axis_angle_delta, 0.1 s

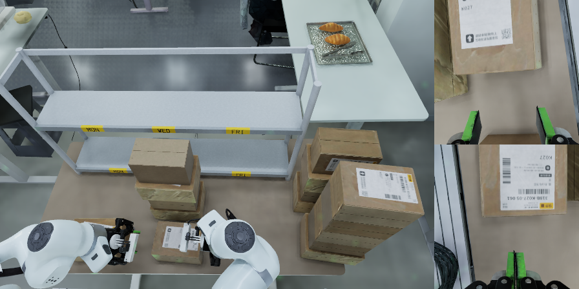R 247 -136 155, 19 26 -95, 98 -8 18, 0. L 260 131 146, 21 -37 -90, -96 8 -26, 57. Camera -7 -210 1118, 56 6 -82, 2 -100 -6

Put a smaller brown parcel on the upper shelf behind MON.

right position: 0.3 0.1 -1.4; rotation: 0.16 0.16 0.97 0.1; gripper: 0.0
left position: 0.4 -0.2 -1.4; gripper: 5.7
